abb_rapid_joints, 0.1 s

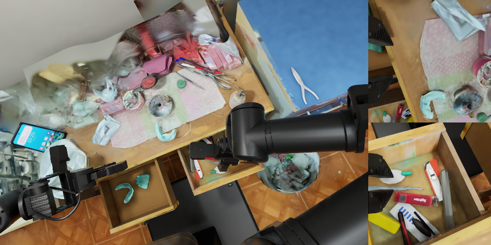R joints 99 -99 -61 -142 -62 58 10, 158 -242 -45, -18 21 -96, 91 -34 -24, 21. L joints 69 109 49 -140 141 20 39, 279 93 79, 9 -43 -90, -23 -89 40, 52. Camera 178 -237 769, 22 9 -97, -36 -92 -16
T_ROB_R: MoveAbsJ [98.6,-98.6,-61.3,-142.2,-62.0,57.6,9.8], vmax, fine, tool0;
T_ROB_R: g_MoveTo 21.0;
T_ROB_L: MoveAbsJ [69.4,109.4,48.5,-140.4,140.8,20.5,38.8], vmax, fine, tool0;
T_ROB_L: g_MoveTo 52.4;

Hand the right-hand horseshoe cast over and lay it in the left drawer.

T_ROB_R: MoveAbsJ [96.6,-96.8,-62.7,-144.7,-63.6,60.0,10.4], vmax, fine, tool0;
T_ROB_R: g_MoveTo 22.5;
T_ROB_L: g_MoveTo 51.7;
